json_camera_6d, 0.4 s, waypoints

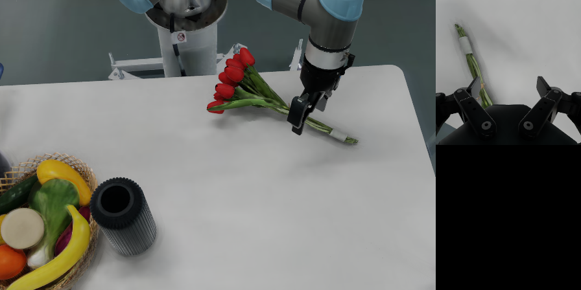R 191 -52 988, -3 65 76, -64 57 -51, 88. Camera 971, 0 -46 -89
{"arm": {"position": [0.191, -0.052, 0.988], "rotation": [0.767, 0.500, -0.401, -0.641, 0.571, -0.513], "gripper": 0.088}}

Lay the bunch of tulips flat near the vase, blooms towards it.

{"arm": {"position": [0.197, -0.091, 1.072], "rotation": [0.905, 0.380, -0.192, -0.426, 0.802, -0.419], "gripper": 0.088}}
